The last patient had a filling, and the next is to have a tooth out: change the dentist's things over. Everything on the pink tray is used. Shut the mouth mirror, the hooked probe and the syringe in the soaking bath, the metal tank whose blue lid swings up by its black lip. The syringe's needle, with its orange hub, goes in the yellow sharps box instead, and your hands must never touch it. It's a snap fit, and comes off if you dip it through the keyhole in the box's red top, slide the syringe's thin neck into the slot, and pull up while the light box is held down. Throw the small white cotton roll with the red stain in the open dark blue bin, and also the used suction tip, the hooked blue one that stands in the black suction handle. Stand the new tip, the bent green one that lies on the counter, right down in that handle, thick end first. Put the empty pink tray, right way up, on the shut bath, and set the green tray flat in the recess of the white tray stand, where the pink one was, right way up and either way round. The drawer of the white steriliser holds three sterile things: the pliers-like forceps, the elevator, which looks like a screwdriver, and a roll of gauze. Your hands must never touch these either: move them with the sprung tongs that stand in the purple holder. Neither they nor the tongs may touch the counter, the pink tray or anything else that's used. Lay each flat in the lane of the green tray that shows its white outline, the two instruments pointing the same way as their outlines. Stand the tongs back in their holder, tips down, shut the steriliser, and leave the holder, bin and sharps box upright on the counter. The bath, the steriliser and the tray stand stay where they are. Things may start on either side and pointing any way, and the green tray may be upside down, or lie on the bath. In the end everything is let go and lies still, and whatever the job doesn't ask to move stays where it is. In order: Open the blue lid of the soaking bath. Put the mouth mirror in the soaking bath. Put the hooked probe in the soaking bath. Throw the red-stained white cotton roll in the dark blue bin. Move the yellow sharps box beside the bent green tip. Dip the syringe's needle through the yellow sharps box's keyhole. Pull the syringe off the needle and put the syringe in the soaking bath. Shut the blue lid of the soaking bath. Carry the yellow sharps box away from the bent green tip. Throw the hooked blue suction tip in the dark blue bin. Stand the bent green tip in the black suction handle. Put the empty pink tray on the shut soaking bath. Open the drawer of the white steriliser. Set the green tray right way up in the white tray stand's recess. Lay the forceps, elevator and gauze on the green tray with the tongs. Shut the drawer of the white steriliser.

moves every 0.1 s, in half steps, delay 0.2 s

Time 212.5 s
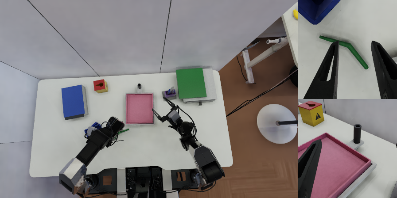C578 R513700288431500572572500569084 L448722250486598513516489598037

L533508502494466489500
L535510499494466489500
L531510500494470489500
L527510501496474491500
L520508500497478495500
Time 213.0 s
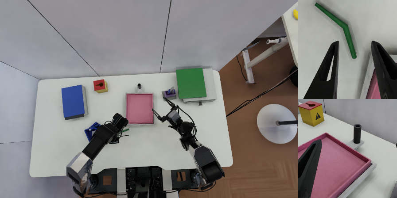C578 R513700288431500572572500569084 L455724250493600505484494599037

L518506500497484495500
L520504500499486494500
L518504500499484494500
L518504500499484494500
L515504501499490496500
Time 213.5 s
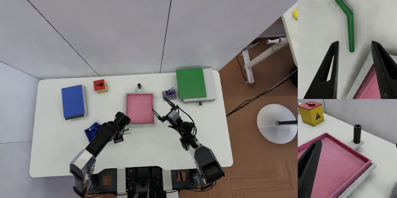C578 R513700288431500572572500569084 L459725250498600501467498594037

L510502500
L506500501
L506498501
L506498499
L504500499
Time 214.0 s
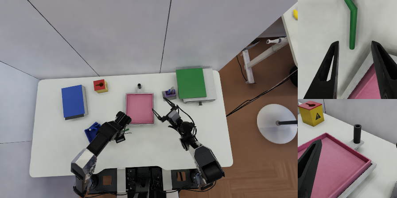C578 R513700288431500572572500569084 L460726250499600501463499593037

hold
hold
hold
L498530500500500500485
L498558502500500500485
L493558497496500501491
